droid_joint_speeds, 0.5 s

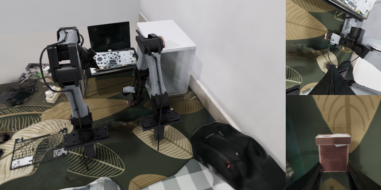R joints 2 123 48 -14 -14 -80, 286 -132 40, 0 25 -97, 99 -12 -3, 43. L joints -5 84 75 -69 32 -24, 281 72 351, 13 -55 -83, 23 -79 56, 0. Camera -610 113 942, 70 -23 -67, -30 -95 1

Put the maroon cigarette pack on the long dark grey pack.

[0.11, -0.42, -0.02, -0.33, -0.09, 0.53, 0.59, 0.00, 0.00, 0.00, 0.00, 0.00, 0.00, 1.00]
